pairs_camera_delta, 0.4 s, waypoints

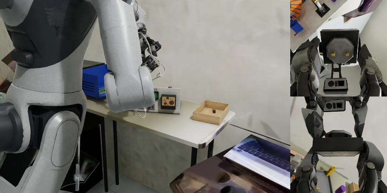R 19 -147 1133, 33 -50 80, 69 -45 -56, 70. L 20 -170 1151, 31 89 -33, 69 -45 -56, 59. Camera 445, 0 -95 -32

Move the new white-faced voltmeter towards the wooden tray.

R: position x=+19 y=+32 z=-34 rotation rx=-3.7 ry=-2.5 rz=+5.7 grip=-41 | L: position x=-14 y=-41 z=+16 rotation rx=+0.2 ry=+0.0 rz=+0.0 grip=+1
